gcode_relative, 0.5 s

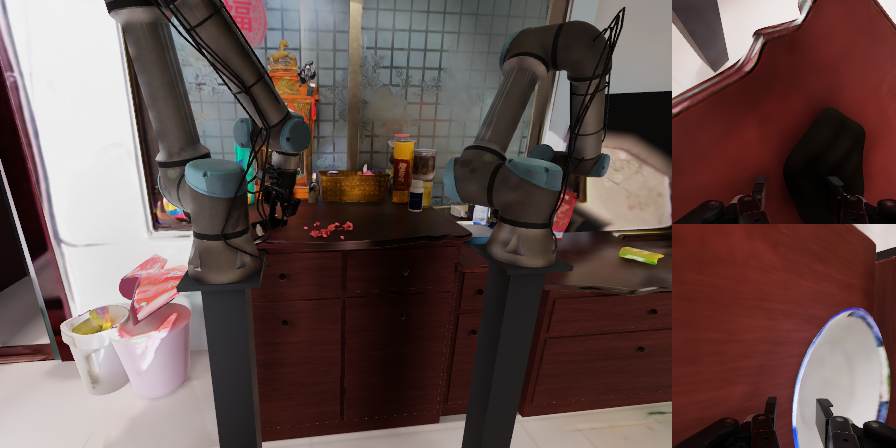R 425 -560 43, 0 66 -75, 1 75 66, 35. L 314 245 137, 16 16 -97, 69 68 23, 50. Camera -715 199 445, 95 -13 -30, -13 -99 1

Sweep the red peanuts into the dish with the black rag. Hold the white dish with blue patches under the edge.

T1 G91 G1 X-0.3 Y0.8 Z-1.3 A-0.1 B-0.1 C0.0 S0.1
T2 G91 G1 X0.1 Y-0.2 Z-1.4 A0.0 B0.0 C0.3 S10.2
